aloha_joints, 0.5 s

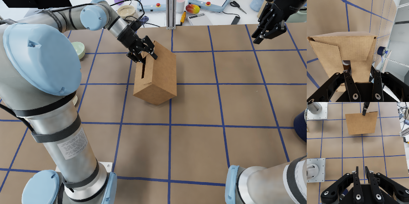R joints 76 -92 91 -87 -75 -103, 506 -298 340, 0 25 -97, 100 -3 -1, 26. L joints -88 -116 -88 -93 50 21, 552 89 183, -32 -66 -68, -2 -71 70, 61. Camera 1 -2 775, 49 10 -87, 6 -100 -8
[-1.533, -2.016, -1.540, -1.623, 0.867, 0.372, 0.70, 1.321, -1.597, 1.596, -1.521, -1.315, -1.798, 0.30]

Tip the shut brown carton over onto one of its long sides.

[-1.414, -2.069, -1.559, -1.801, 0.747, 0.681, 0.23, 1.321, -1.597, 1.596, -1.521, -1.315, -1.798, 0.29]
